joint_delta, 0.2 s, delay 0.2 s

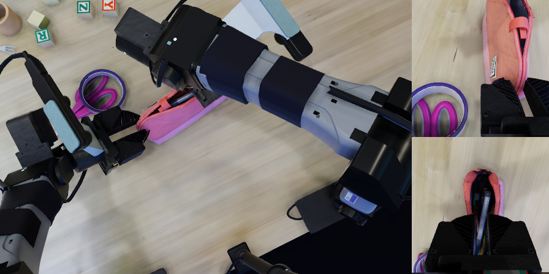R joints 33 110 93 -76 17 113, 324 -97 117, 14 -26 -95, -97 -20 -9, 17. L joints -5 101 45 -13 61 64, 304 58 64, 11 -88 -47, -99 -13 2, 22. Camera 149 -2 764, 11 -5 -99, -43 -90 0

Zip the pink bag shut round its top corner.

R519465547463501365505 L500500500500500500478
